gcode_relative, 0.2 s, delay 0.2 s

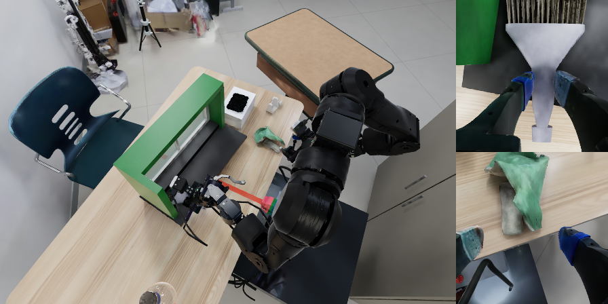R 88 -246 65, 69 -26 -67, -32 -95 4, 72. L 316 127 68, 51 3 -86, 6 -100 0, 20. Camera 66 328 902, 22 -45 -87, -90 -44 0

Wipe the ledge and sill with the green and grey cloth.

T1 G91 G1 X0.0 Y0.0 Z0.0 A0.3 B0.0 C0.2 S72.0
T2 G91 G1 X0.0 Y0.0 Z0.0 A0.0 B0.0 C0.0 S40.5
